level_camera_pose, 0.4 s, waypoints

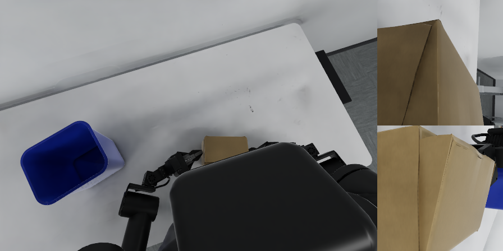R 234 773 62, -93 36 1, 1 0 100, 0. L 39 768 61, 82 35 46, 49 1 -87, 0. Camera 859, 0 97 22, 100 0 0
R558693265407536501501500600000 L510692265582535546549501413000

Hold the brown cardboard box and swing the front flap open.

R562690263405532505508509599015 L507686260582535545548500412000
